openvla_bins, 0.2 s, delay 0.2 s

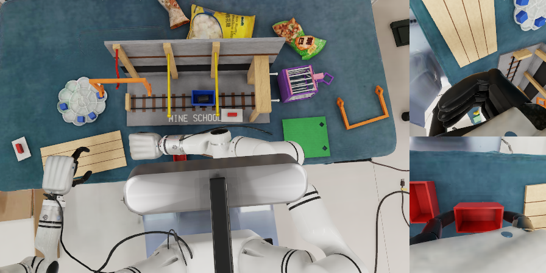R -185 45 1088, -1 15 99, -99 11 -3, 70, tips -1 87 132, -12 148 148, -18 70 92, -34 75 80, -51 77 69. L -353 79 986, 50 -20 84, 0 -97 -23, 60, tips 1 88 129, 16 140 147, 20 69 88, 37 74 78, 53 78 69. Camera 1127, 0 -15 -99

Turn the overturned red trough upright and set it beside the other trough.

128 129 130 128 128 128 61 128 128 128 128 128 128 128 128 128 128 128 128 128 128 128 129 128 128 128 129 128 163 128 128 128 128 128 128 128 128 128 128 128 128 128 128 128
